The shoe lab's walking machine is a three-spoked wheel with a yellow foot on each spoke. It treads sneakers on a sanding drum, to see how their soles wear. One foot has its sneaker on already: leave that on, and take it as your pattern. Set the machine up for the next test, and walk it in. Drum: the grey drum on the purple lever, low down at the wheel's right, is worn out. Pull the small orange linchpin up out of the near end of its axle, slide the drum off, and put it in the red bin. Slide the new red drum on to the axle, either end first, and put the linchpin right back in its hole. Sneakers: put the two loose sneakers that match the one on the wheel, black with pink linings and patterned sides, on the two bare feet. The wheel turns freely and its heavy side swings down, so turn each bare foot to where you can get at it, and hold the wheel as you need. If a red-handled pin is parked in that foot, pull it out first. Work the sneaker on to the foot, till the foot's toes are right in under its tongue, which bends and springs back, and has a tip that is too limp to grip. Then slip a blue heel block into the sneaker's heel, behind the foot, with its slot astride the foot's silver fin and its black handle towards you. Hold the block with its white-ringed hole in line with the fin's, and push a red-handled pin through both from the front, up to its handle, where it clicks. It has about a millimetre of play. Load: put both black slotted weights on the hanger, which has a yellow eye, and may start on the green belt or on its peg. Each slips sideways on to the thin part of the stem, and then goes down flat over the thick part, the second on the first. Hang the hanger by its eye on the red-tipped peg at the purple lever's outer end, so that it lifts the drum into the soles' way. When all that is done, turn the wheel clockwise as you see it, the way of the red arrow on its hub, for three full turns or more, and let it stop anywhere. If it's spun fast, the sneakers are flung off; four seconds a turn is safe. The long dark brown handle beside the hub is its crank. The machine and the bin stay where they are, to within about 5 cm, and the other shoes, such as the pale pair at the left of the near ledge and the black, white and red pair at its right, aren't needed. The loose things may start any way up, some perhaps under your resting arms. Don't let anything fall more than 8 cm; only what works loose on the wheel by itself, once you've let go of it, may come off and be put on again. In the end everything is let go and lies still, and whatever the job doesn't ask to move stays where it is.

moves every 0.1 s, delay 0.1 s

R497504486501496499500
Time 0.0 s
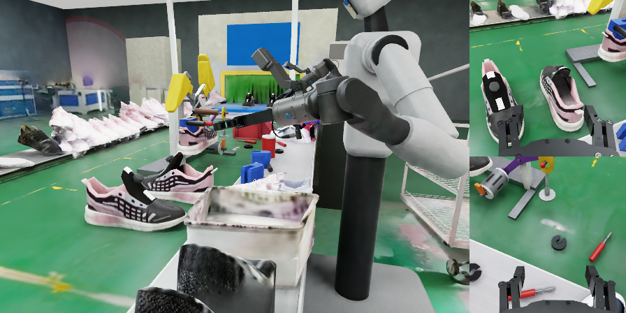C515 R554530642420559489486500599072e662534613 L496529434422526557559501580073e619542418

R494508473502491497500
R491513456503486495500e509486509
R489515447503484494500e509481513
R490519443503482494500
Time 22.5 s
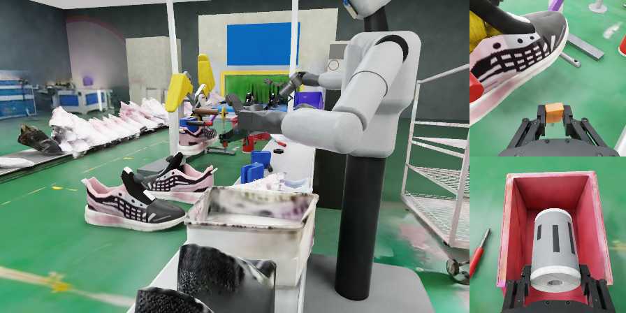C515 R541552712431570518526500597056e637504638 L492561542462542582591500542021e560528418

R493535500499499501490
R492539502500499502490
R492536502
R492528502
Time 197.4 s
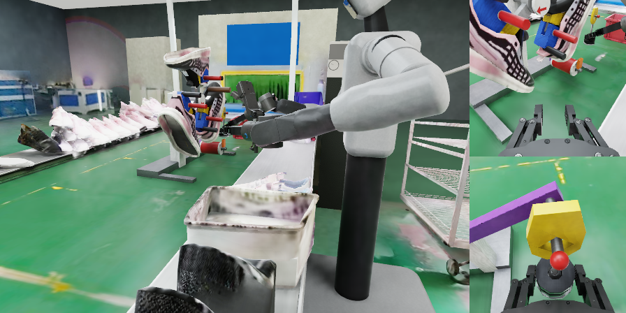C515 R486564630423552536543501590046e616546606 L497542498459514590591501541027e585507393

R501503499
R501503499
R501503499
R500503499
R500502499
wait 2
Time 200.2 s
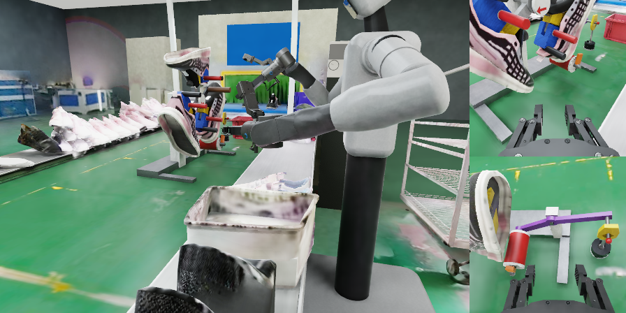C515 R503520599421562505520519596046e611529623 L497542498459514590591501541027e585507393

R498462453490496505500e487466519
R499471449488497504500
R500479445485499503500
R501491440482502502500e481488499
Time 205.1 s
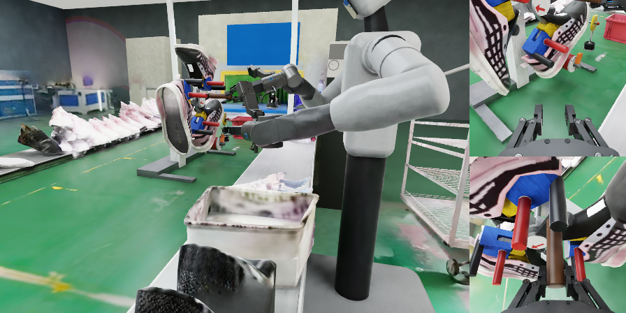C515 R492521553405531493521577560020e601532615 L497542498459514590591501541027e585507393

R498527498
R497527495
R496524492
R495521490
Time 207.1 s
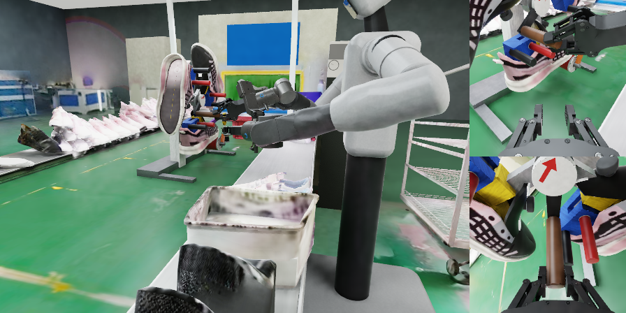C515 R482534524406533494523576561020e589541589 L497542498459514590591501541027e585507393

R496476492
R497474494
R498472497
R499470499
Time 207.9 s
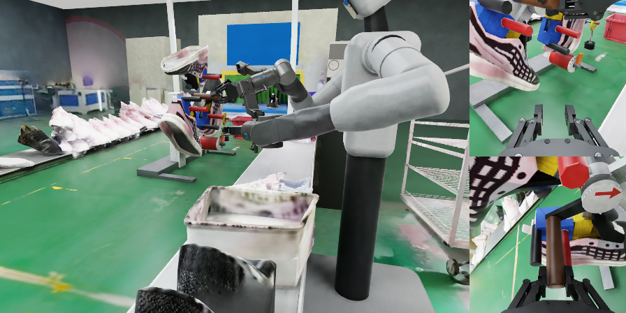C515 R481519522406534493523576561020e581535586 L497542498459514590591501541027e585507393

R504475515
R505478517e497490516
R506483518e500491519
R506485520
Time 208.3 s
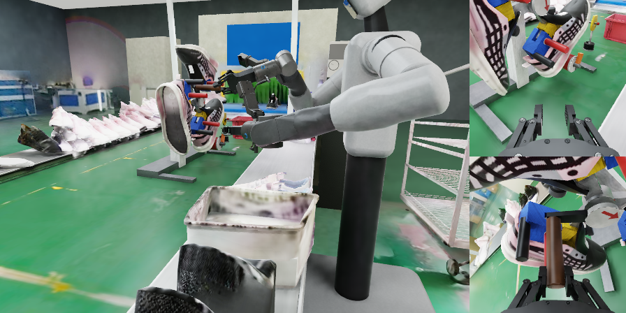C515 R483511527406533493523576560020e580532590 L497542498459514590591501541027e585507393

R507488521
R507491522
R507494523
R508496523
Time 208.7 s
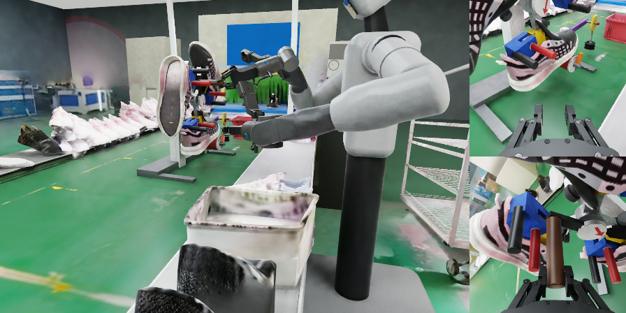C515 R485507534406533493522576561020e582531596 L497542498459514590591501541027e585507393

R508500523
R507503523
R507506522
R507508522
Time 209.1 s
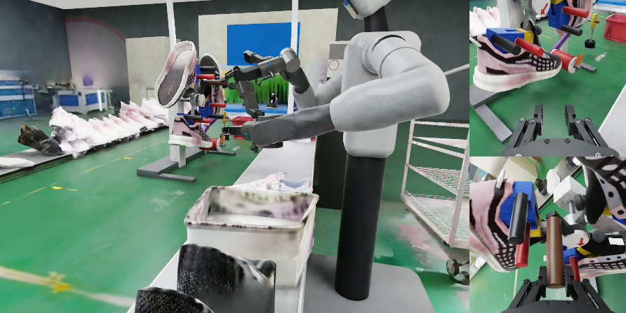C515 R488508542406533493522577560020e587532603 L497542498459514590591501541027e585507393

R507512520
R506514519
R505517517
R505518515
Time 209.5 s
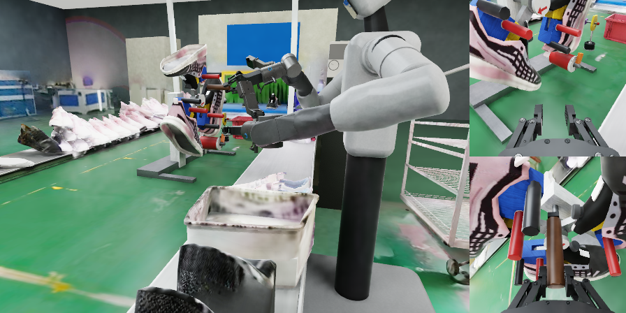C515 R491512549406532493521577560020e594534608 L497542498459514590591501541027e585507393

R504520513
R503520511
R501515506
R501511504
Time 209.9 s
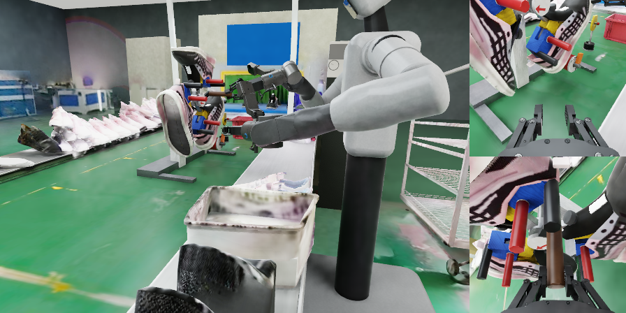C515 R492519552406532493522577560020e600536611 L497542498459514590591501541027e585507393

R500507503e503498505
R500505502
R500503502
R500502502
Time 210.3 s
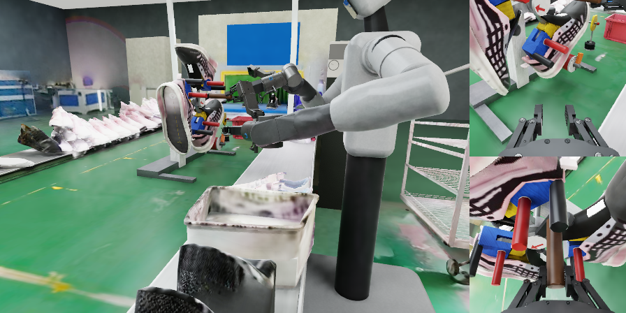C515 R492520553406532493522577560020e601536612 L497542498459514590591501541027e585507393

R500503502
R500503502
R500502502
R500502502
R500502502
R500502502
R500502502
R500502501
R500502501
R500502501
R500502501
R500506502
R500509502
R500514502
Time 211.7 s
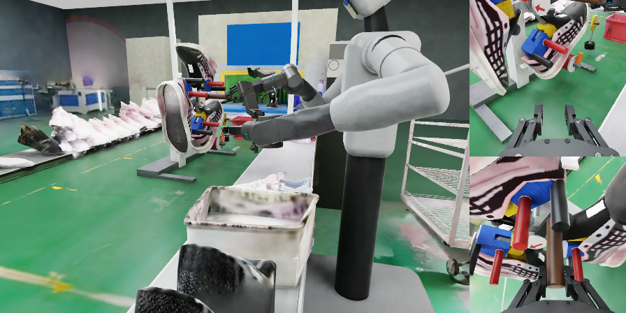C515 R492521553406532493522577560020e602536612 L497542498459514590591501541027e585507393

R500518501
R499521498
R498523496
R496522493
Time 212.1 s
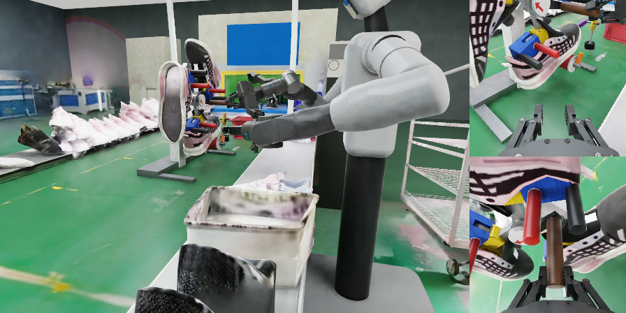C515 R492528553406532494522577560020e605537612 L497542498459514590591501541027e585507393

R496520491
R495518488
R494515487
R493514484
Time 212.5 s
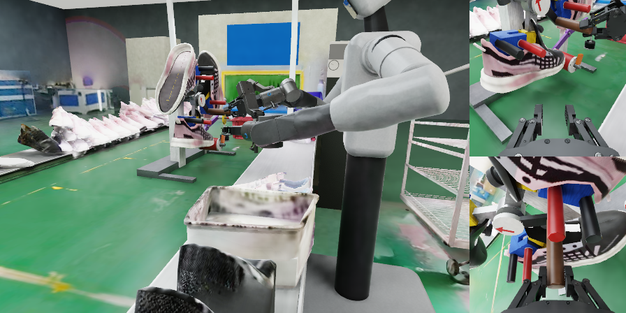C515 R490536549406533494522576561020e605540609 L497542498459514590591501541027e585507393

R493512483e496510482
R492508482e495510480
R492506481
R492502480
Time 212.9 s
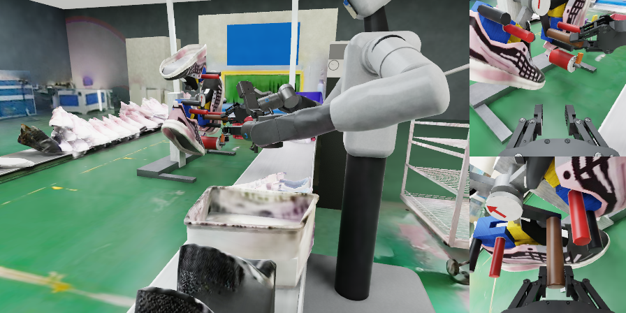C515 R488540541406533494522576561020e602543602 L497542498459514590591501541027e585507393

R491500480
R491497479
R492494480
R492491481
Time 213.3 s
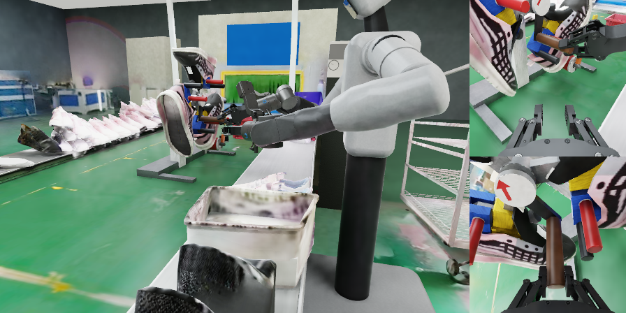C515 R485541533406533494523576561020e598544595 L497542498459514590591501541027e585507393

R492489481e489501481
R493486483e489500482
R493484484
R494481486
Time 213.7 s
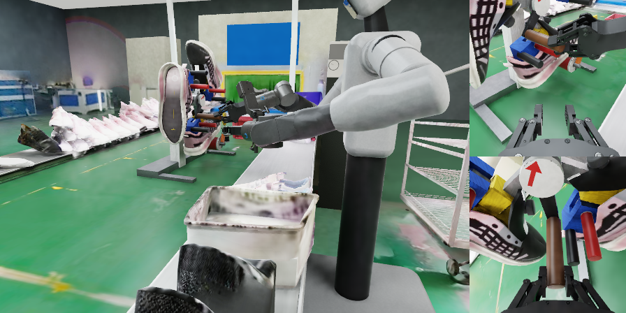C515 R482537526406533494523576561020e593544589 L497542498459514590591501541027e585507393

R494478487
R495476490
R496474492
R497472495
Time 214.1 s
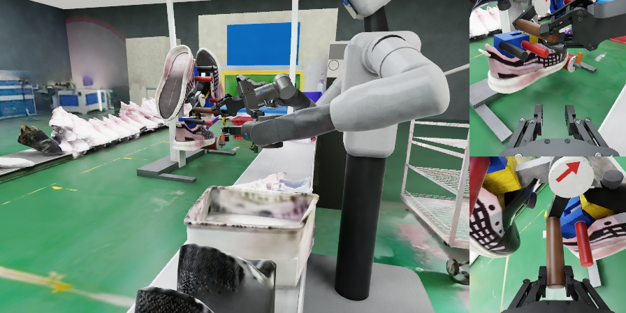C515 R481531522406535494524575561020e588541585 L497542498459514590591501541027e585507393

R498468496498499503490
R499465500498499503490
R500465503499500503490
R502467507499501503490
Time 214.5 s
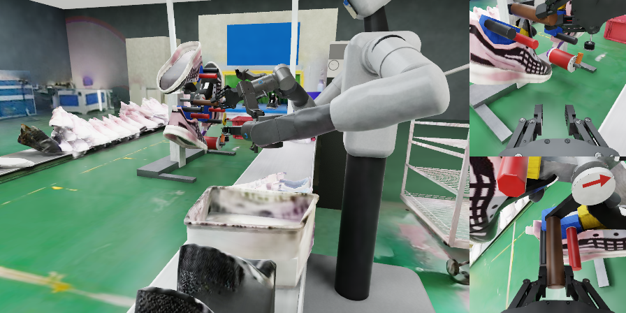C515 R481523521406535493523575562020e584539584 L497542498459514590591501541027e585507393

R503471510e491488510
R504475513e493488514
R505474516
R505479518
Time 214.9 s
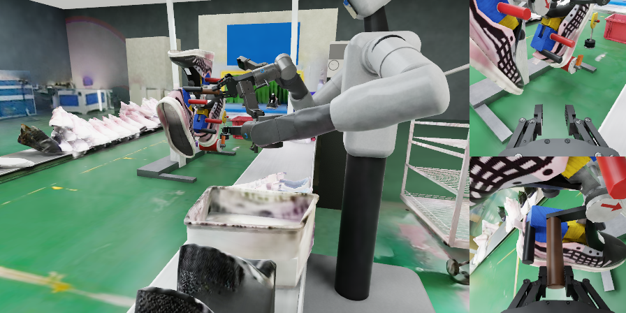C515 R482514525406533493522576561020e581535587 L497542498459514590591501541027e585507393

R506483519
R506486520
R507489521
R507493522
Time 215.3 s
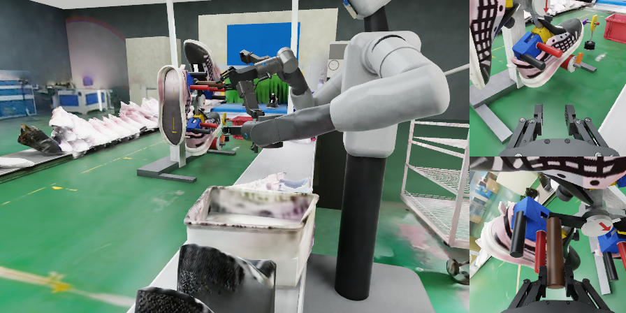C515 R484508531406533493522576561020e582534592 L497542498459514590591501541027e585507393

R507495523
R507499523
R507501522
R507505522
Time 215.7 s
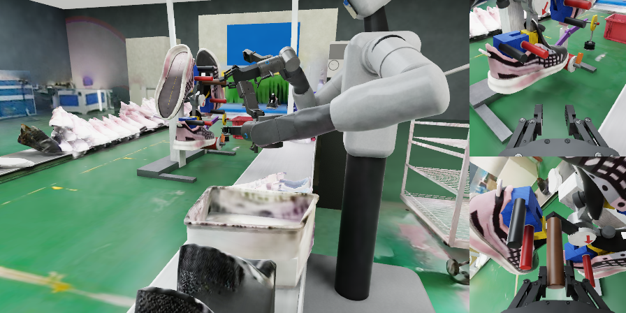C515 R487507540406533493522576561020e586534598 L497542498459514590591501541027e585507393

R507508522
R506511520
R506513518e519502517
R505516516e519502516
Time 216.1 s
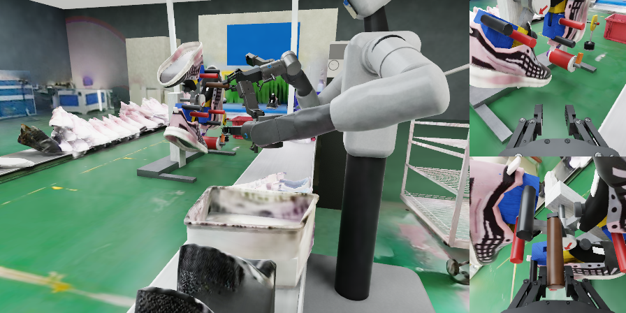C515 R490510547406532493522577561020e593536604 L497542498459514590591501541027e585507393

R504518514
R504520512
R503524511
R502524507
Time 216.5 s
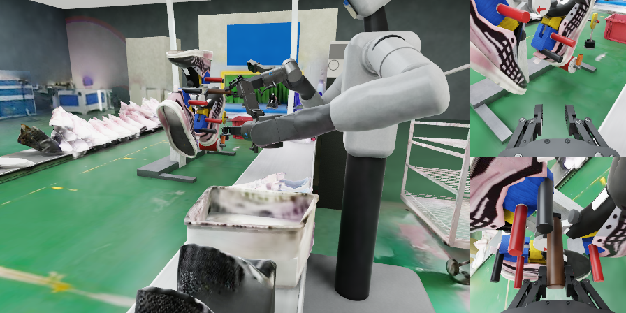C515 R492517552405532493521577561020e600537609 L497542498459514590591501541027e585507393

R501523504
R500521501
R499519499
R498513498
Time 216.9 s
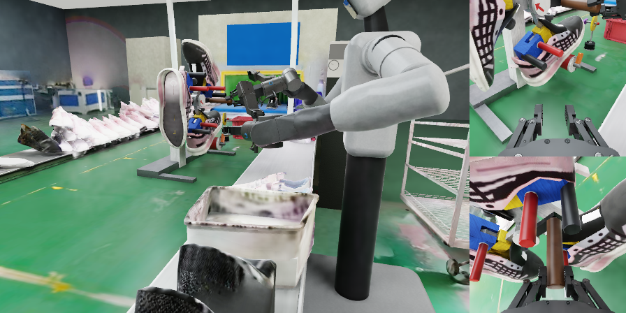C515 R492526553406532494522576561020e605539610 L497542498459514590591501541027e585507393

R498509498
R499503499
hold
R499498500
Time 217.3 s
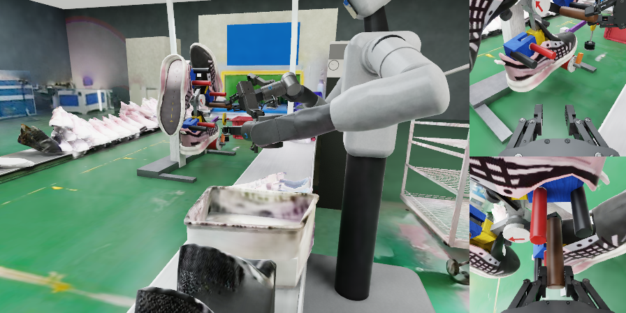C515 R492529553406533493522576561020e606540610 L497542498459514590591501541027e585507393

R499498500
R499498500
R499498500
R499498500
R499498500
R499498500
R499498500
R499498500
R499498500
R499498500
R499501499
R498504498
R497510495
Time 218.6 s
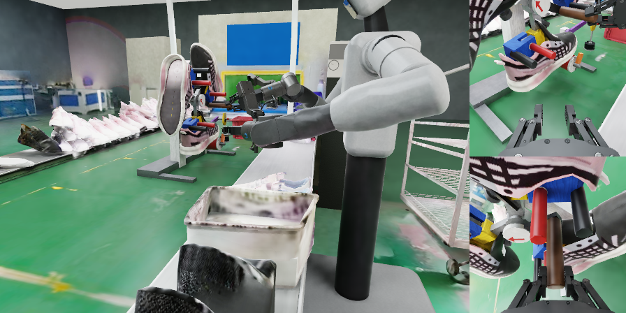C515 R492530552406533494522576561020e606540609 L497542498459514590591501541027e585507393

R497514493
R495516490
R495515488
R493514485
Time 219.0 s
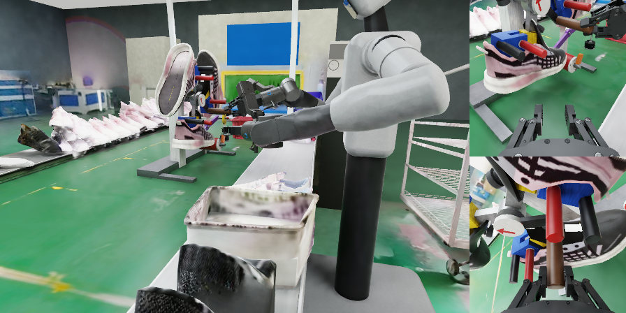C515 R491535549406532494522576561020e606542607 L497542498459514590591501541027e585507393

R493513483
R492510482
R492507481
R492504481e493507480
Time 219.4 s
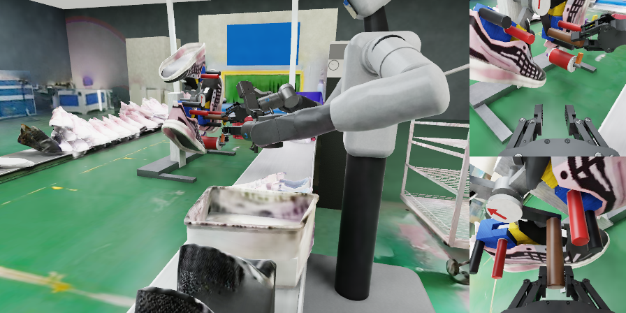C515 R488540541406532494522576561020e603544600 L497542498459514590591501541027e585507393

R492502480e492507478
R491499479
R492496480
R492493481
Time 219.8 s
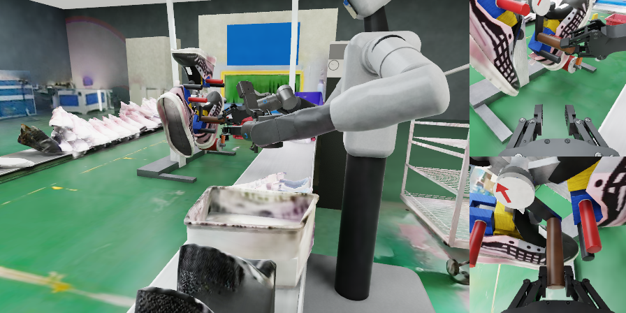C515 R485540534406532494522576561020e600546594 L497542498459514590591501541027e585507393

R492491481
R492488482
R493486483
R494484486
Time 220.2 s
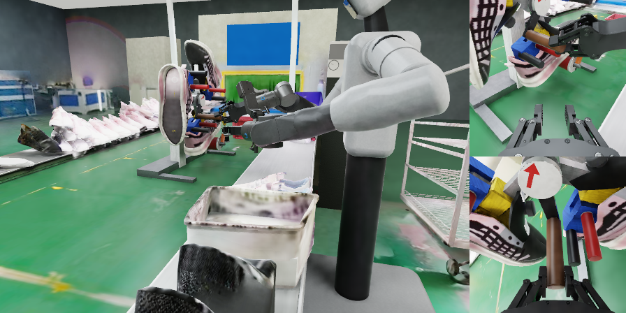C515 R483537527406533494522576561020e594545588 L497542498459514590591501541027e585507393

R494482487
R495479489
R495476490
R496474493
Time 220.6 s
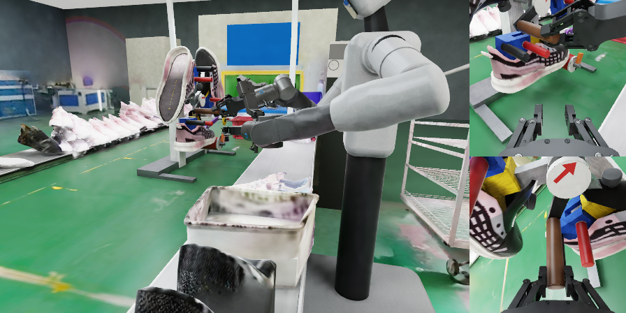C515 R481531523406534495524575561020e589543584 L497542498459514590591501541027e585507393

R497471495
R498468498498499503490
R499466501498500503490
R501467505e488488506
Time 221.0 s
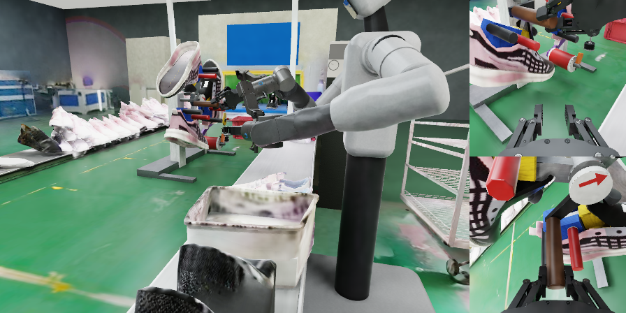C515 R481524521406535494524575562020e585540582 L497542498459514590591501541027e585507393

R502468508e489487510
R504472512
R504474514
R505477517
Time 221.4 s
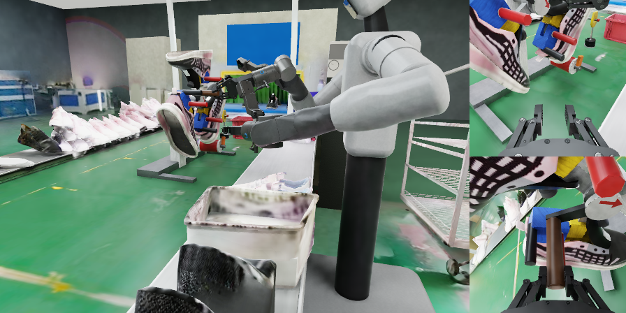C515 R482515524406533493523576561020e582537585 L497542498459514590591501541027e585507393

R506481518
R507485520
R507487521e503494519
R507491521e505495520
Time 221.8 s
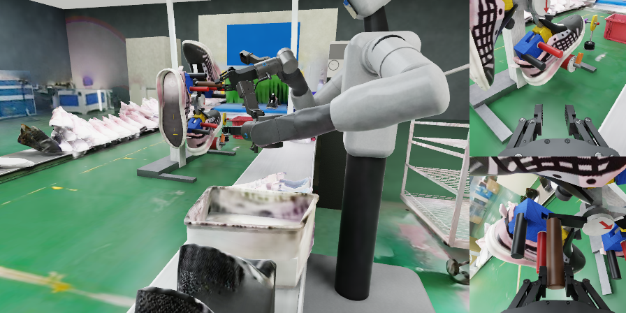C515 R484508531406533493522576561020e582535589 L497542498459514590591501541027e585507393

R507494522
R508498522
R508500522
R507504521
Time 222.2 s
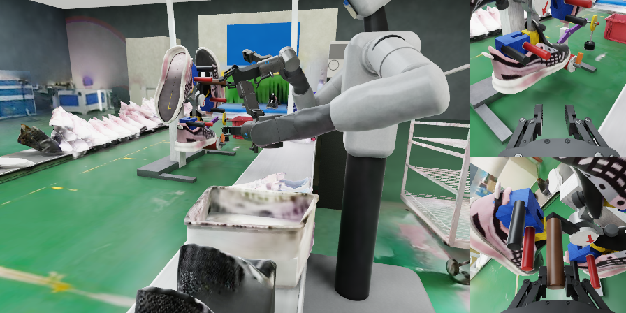C515 R487507539406532493522577561020e585535597 L497542498459514590591501541027e585507393

R507506521
R507510520
R506512519
R506515517
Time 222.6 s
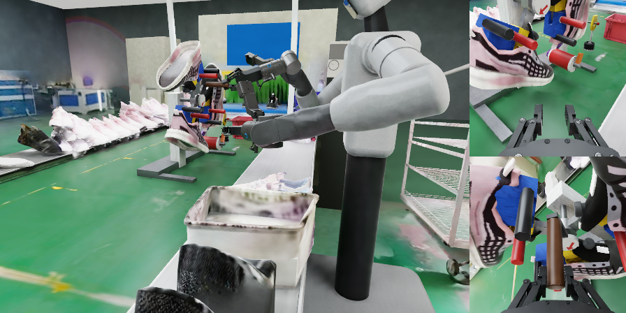C515 R490510546406532493522577560020e592536603 L497542498459514590591501541027e585507393

R505517515
R504519512
R504522512
R503524508
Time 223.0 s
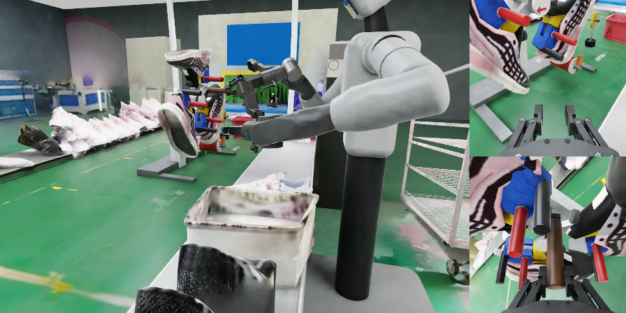C515 R491516552405532493521577560020e599538607 L497542498459514590591501541027e585507393

R501523505
R500523501
R499523499
R498523496
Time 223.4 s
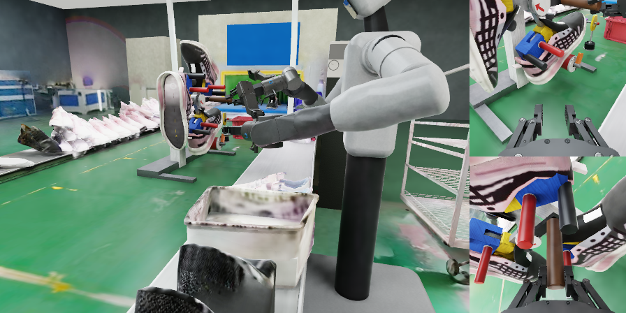C515 R492526553405532494522577561020e606541608 L497542498459514590591501541027e585507393

R497522494
R496519492
R496515491e503509489
R497509493e502507490
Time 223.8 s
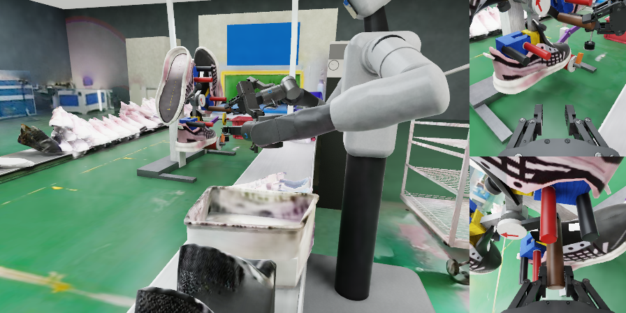C515 R491533551406532494522576561020e608542607 L497542498459514590591501541027e585507393

R497506494
R498502497
hold
hold
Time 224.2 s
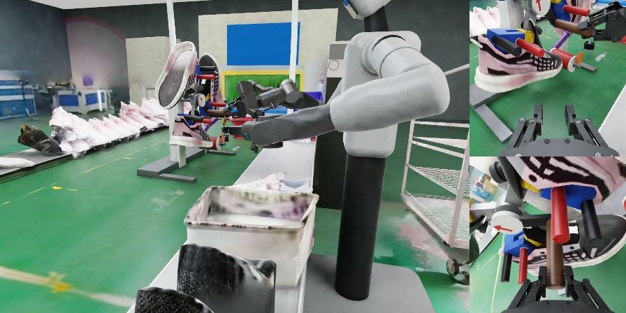C515 R490536549406533494522576561020e608544605 L497542498459514590591501541027e585507393

hold
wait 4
R500499500500500500518
R500499500500500500518
R500498500500500500515
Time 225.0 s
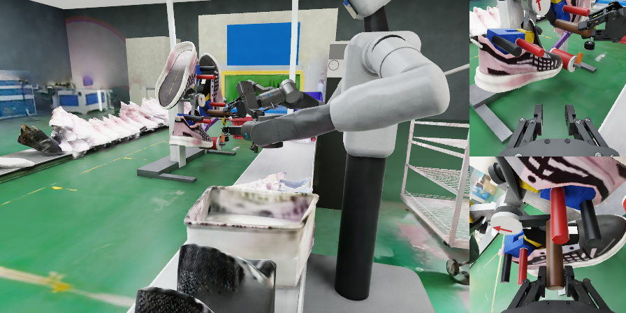C515 R490536549406533494523576560027e608544604 L497542498459514590591501541027e585507393

R500498498
R500498497
R501498496
R501497496
R510498493
R519498490
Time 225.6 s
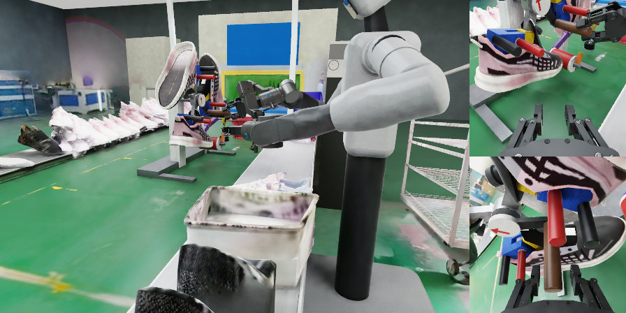C515 R491536550406533495523576560036e608544604 L497542498459514590591501541027e585507393

R528501488502498501500
R531501489504499502500
R525504500513501503500
R518506510521503505500e515501504
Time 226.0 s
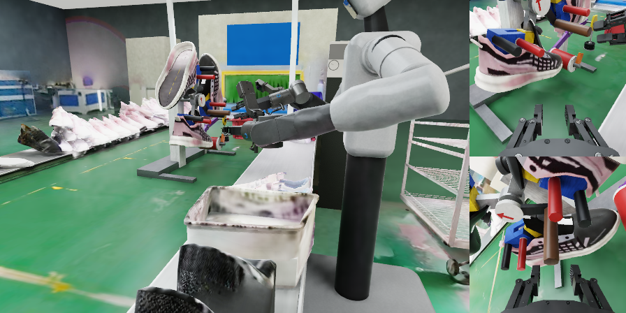C515 R500535549405530498522573564036e613545606 L497542498459514590591501541027e585507393

R515508516525504504500e515502503
R515511515524504503500
R513508517524505503500
R513510517525506501500
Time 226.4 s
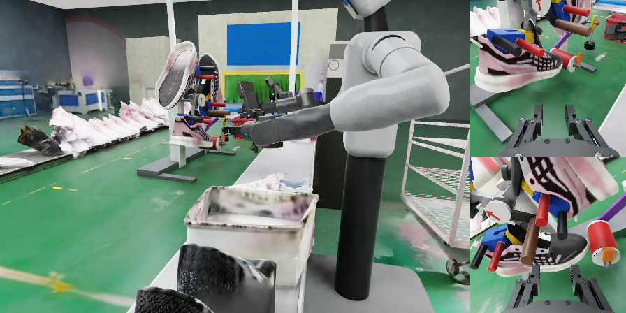C515 R505537557403520516524548584036e618545608 L497542498459514590591501541027e585507393

R513509517525506500500e517508492
R512508517524507500500e521511487
R512511516519507498500
R509508513517506498500
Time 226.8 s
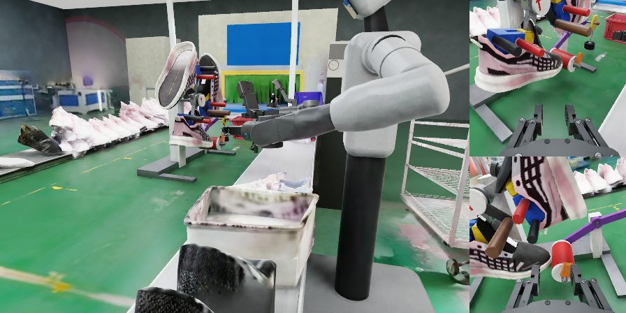C515 R510540566406510532533517593036e624547606 L497542498459514590591501541027e585507393

R507505508513504499500e514508488
R505504504509502499500e518511483
R504504502503502498500
hold
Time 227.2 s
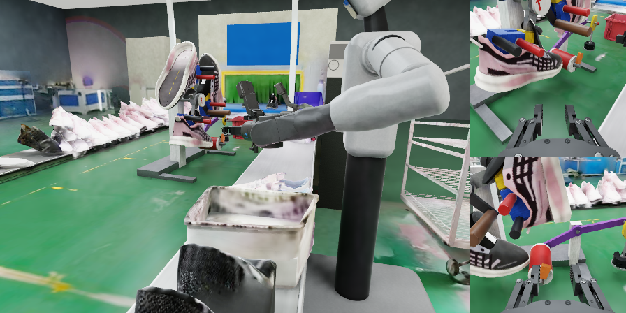C515 R512541570408505539539500592036e628549603 L497542498459514590591501541027e585507393

R500499498
hold
R501500498
R501500498
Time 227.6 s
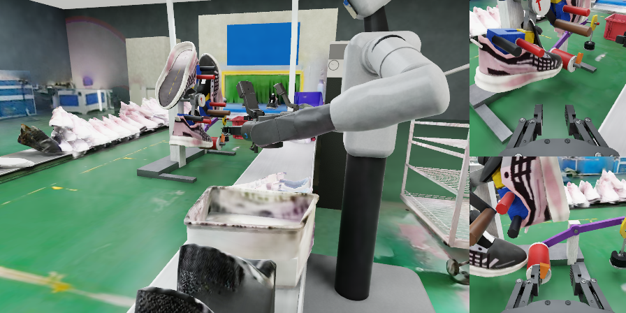C515 R512541570408505540540500592036e628550602 L497542498459514590591501541027e585507393

R500500498
R500499498
R501499498
R501499498
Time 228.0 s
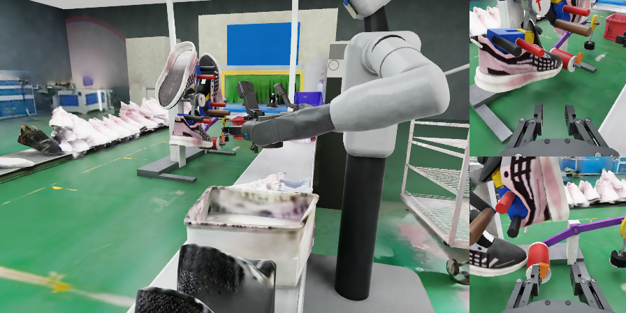C515 R512542570408505540540500592036e628550602 L497542498459514590591501541027e585507393

R500499498
R500499498
R501499498
R501499497
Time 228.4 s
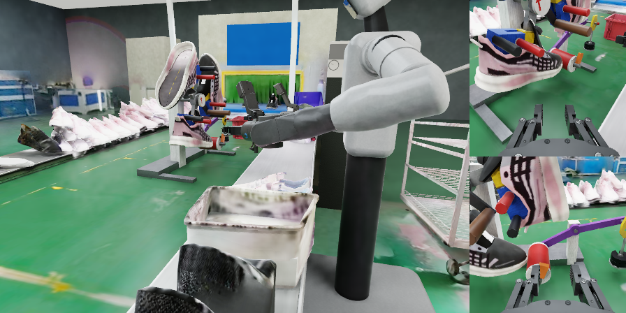C515 R512542570408505540540500592036e628550602 L497542498459514590591501541027e585507393

R500499497
R500500497
R501499497
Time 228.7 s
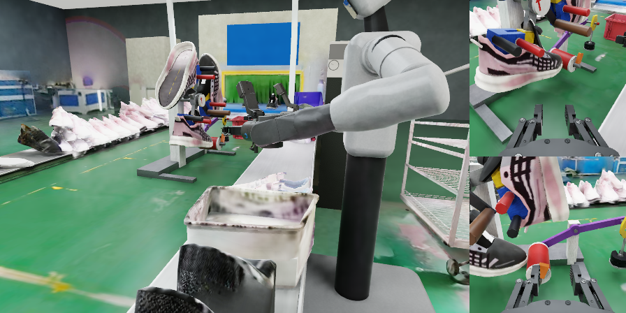C515 R512542570408505540540500592036e628550602 L497542498459514590591501541027e585507393

R501499498
R501499498
R501499497
R501499497
R500500498
R500499498
done
